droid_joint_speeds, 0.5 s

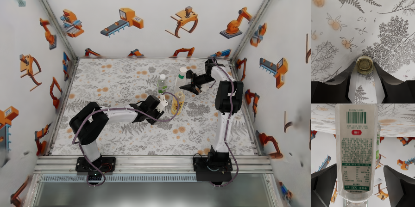R joints -2 133 106 -57 -50 97, 469 -170 94, 8 77 -64, -99 10 -1, 80. L joints -50 102 55 -7 -1 2, 261 -2 18, 38 -45 -81, -76 -65 0, 28. Camera -167 5 945, 50 -1 -87, 0 -100 1

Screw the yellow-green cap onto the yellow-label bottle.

[-0.19, -0.40, -0.29, -0.11, 0.02, -0.59, 0.16, 0.33, -0.18, 0.22, -0.22, 0.87, -0.50, 0.76]
